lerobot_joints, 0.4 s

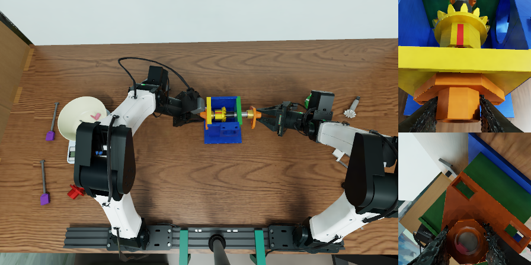R joints -5 110 50 6 -63 80, 388 -142 89, 37 86 -36, -71 1 -71, 27. L joints -9 117 79 -39 52 74, 386 59 96, 2 -80 -60, -100 -3 1, 27. Camera 68 33 799, 34 4 -94, 0 -100 -4
{"right_j1.pos": -5.4, "right_j2.pos": 109.8, "right_j3.pos": 50.1, "right_j4.pos": 5.9, "right_j5.pos": -63.3, "right_j6.pos": 80.0, "right_grip.pos": 29, "left_j1.pos": -9.0, "left_j2.pos": 116.8, "left_j3.pos": 78.8, "left_j4.pos": -39.1, "left_j5.pos": 52.3, "left_j6.pos": 74.0, "left_grip.pos": 29}

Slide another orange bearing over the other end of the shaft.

{"right_j1.pos": -3.3, "right_j2.pos": 107.3, "right_j3.pos": 47.9, "right_j4.pos": 8.6, "right_j5.pos": -60.3, "right_j6.pos": 83.5, "right_grip.pos": 0, "left_j1.pos": -9.0, "left_j2.pos": 116.8, "left_j3.pos": 78.8, "left_j4.pos": -39.1, "left_j5.pos": 52.3, "left_j6.pos": 74.0, "left_grip.pos": 0}
